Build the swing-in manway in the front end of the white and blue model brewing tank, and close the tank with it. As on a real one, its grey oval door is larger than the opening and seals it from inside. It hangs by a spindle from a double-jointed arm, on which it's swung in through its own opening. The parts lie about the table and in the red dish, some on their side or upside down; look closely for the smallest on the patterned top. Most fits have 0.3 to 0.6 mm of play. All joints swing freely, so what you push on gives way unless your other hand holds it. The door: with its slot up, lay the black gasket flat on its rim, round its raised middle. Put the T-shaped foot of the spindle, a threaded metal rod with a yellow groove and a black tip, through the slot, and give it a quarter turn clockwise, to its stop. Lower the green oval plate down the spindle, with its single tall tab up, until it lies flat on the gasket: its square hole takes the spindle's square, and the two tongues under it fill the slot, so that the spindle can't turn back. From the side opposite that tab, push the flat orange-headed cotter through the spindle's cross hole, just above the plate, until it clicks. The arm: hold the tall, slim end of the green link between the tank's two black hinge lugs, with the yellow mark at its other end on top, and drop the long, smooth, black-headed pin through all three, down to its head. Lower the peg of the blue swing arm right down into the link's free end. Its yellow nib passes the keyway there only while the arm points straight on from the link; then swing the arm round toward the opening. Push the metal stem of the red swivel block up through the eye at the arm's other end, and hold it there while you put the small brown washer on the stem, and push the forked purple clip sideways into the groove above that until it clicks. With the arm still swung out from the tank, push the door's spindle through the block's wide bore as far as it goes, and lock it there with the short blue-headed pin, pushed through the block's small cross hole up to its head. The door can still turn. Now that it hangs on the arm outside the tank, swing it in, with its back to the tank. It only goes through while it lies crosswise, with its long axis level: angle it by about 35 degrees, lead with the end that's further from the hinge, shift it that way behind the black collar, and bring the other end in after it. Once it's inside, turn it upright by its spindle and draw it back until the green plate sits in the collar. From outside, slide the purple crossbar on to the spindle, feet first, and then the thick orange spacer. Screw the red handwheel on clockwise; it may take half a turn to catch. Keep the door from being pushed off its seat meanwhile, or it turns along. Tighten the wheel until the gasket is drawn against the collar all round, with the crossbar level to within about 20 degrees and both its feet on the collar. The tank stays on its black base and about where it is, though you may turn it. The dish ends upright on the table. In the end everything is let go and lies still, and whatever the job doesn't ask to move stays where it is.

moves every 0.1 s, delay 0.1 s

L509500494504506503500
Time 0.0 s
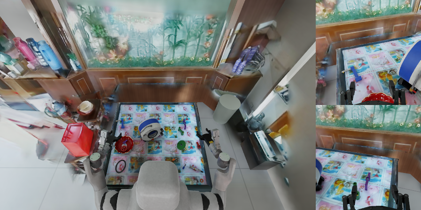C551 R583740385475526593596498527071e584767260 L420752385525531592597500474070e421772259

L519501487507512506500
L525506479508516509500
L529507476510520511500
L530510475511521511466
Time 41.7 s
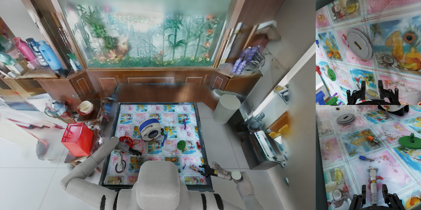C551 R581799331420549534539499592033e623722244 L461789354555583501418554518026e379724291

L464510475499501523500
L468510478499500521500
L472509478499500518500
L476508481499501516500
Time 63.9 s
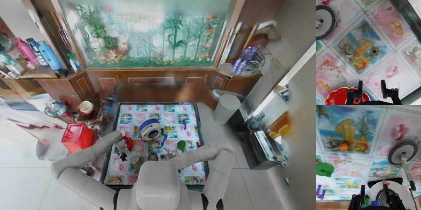C551 R518781354491587549402499482037e596693327 L441782346511599493438501422038e381690299

R562511530500501500500
R563512529
R563512529500501500500
R562512529
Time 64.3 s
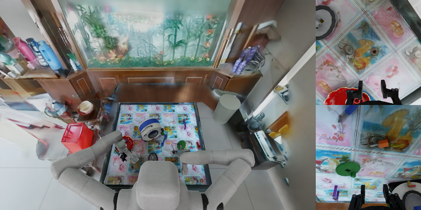C551 R541786364490587548402500480037e613690312 L441782346511599493438501422038e381690299

R562512529501501499500e528513463
R559512527e522515468
R558515523
R551513521499501500500 L505510493499497498500
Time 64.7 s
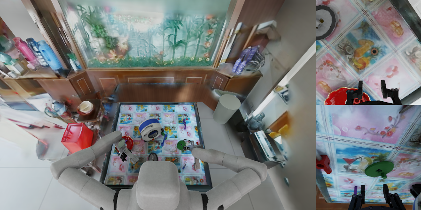C551 R564791375490586549402501478037e623693299 L441782346511599493438501422038e381691299

R547511520 L509520487497493495500
R540509517 L509525481495492495500
R536508514e504508493 L508524482496492496500
R529508510499500500500e503509494 L507520484496494496500
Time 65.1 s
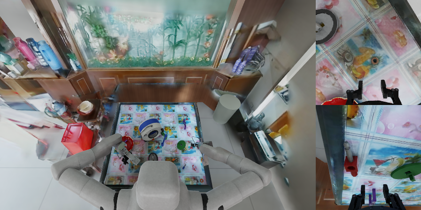C551 R581795383490587549402501478037e625695295 L445789342517598491445502417038e381693299

R524508508 L505518486496495497500
R518506506 L503513491498496498500
R513503505 L502509493498497499500e497511496
R506502501 L501505496e497510496
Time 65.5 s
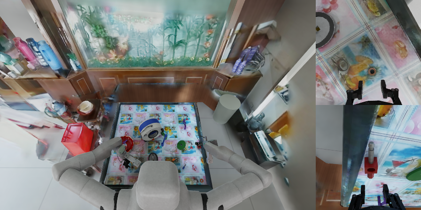C551 R590797386489587549402500479037e625697294 L447795338522597489450501413038e380696298

R501502499 L501502498
R499502498
R500502498
R500501499
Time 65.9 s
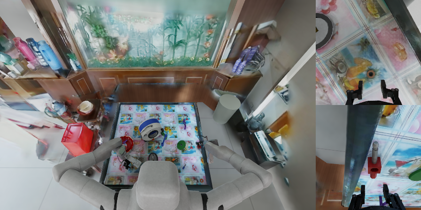C551 R591797386489587548402500479037e625697294 L447796337522597488451500413038e380698298

R499501499
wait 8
R500509502500499500492 L501510499500500499493
R499517504500499500492 L502518499500499499493
R500520503500500499495 L501521497499499500495
R500514501 L501514497
R500511500 L501511498
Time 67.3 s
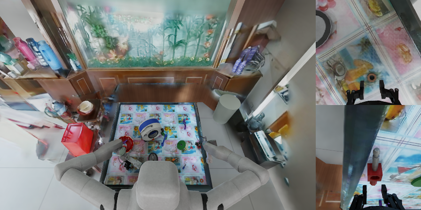C551 R591802388489587549402501478030e624698297 L448802337523597488452501412032e380700300

R500510502 L501511499
R500510501 L500511499e500509501
R500508501 L500509499e500509500
R500508501 L501508499
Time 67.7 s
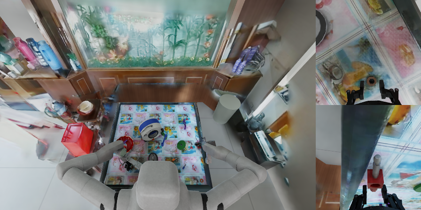C551 R590806388490587549402501478030e623699300 L448806336523597488452501412032e381702301

R500507501 L501507500
R500507501500500500492 L501506500500500500495
R500506501500500500492 L501505500500500500495
R500504500499500500492 L500503499500500500494
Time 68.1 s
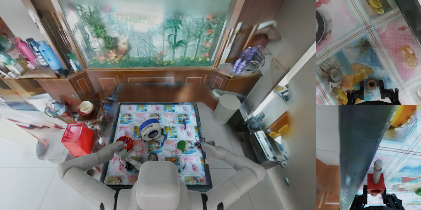C551 R590808389490587549402501478025e622700301 L449808336523597488452501412029e381703302

L500502499
hold
hold
hold
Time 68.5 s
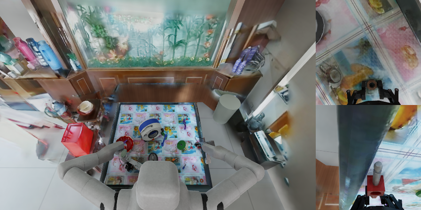C551 R590809389490587548402501478020e621701302 L449809336523597488452501412025e381704302

hold
R501500500500500500481 L500501500500500500476
R501500501500500500481 L500501500500500500476
R500500501500500500485 L500500500500500500481
R500500500501500500485 L500500500500500500481
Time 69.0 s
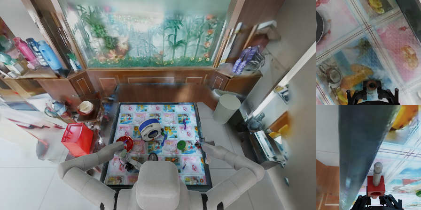C551 R590809389490587548402501478016e621701302 L449809336523597488452501412020e381704302

R500500500501500500485 L500500500500500500481
hold
R502500499
R502500500
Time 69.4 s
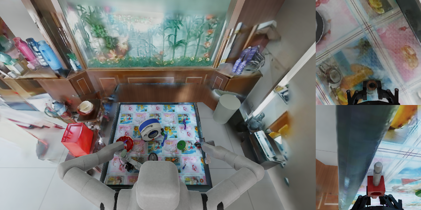C551 R590809389490587549403501478016e622700301 L449809336523597488452501412020e381704302

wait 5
R501487500
R501474500
R491474501496505504490
R482481500492509508490
R472488497488512510490
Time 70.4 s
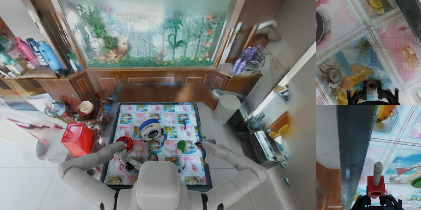C551 R589803387489589544401496484016e622698300 L449809336523597488452501412020e381704302

R468490496486514511490
R465490496486514512490
R465491496485515512490
R466492495484515512490
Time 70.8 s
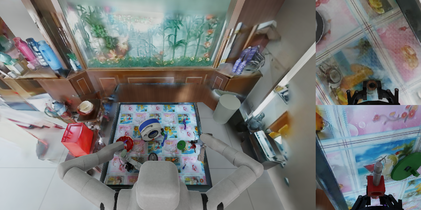C551 R576799384481594528403477509016e619698305 L449809336523597488452501412020e381704302

R465493494484515512490e489508514
R466493494484515512490e490509512
R465495492484515513490
R466497492484515512490 L500488500
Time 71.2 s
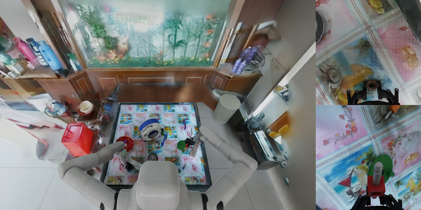C551 R562796382467594511414465538016e615700311 L449809336523597488452501412020e381703302

R466498493484516512490 L500476500
R466502493484516512490 L511467511501497500490
R467506492483515512490 L521465520502495500490
R466509491483515512490 L532461529502494499490
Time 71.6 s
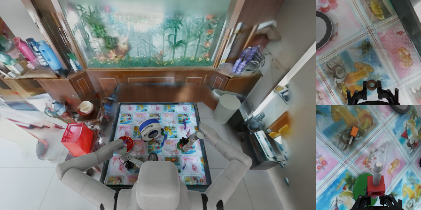C551 R548795379450587500434463566016e612703315 L451800337523597488455499411020e382701302

R466511492484516512490e491523505 L538457534501492499490
R466513490483516512490e492526503 L540456538502492500490
R466514489482516513490 L540456537502492500490
R468514489484515512490 L539457535502492500490
